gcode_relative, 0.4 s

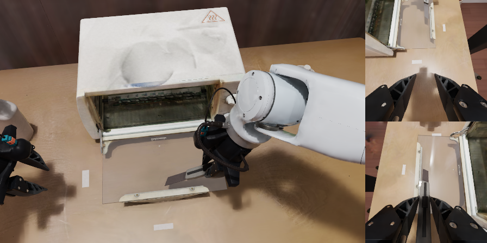R 448 -67 87, -3 38 -93, 100 2 -2, 23. L 453 276 114, 0 -41 -91, -100 0 0, 43. Camera 176 18 745, 51 -6 -86, -11 -99 0

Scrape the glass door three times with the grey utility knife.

T1 G91 G1 X-0.3 Y32.1 Z-0.5 A0.0 B0.0 C0.0 S0.0
T2 G91 G1 X0.0 Y0.0 Z0.0 A0.0 B0.0 C0.0 S43.7
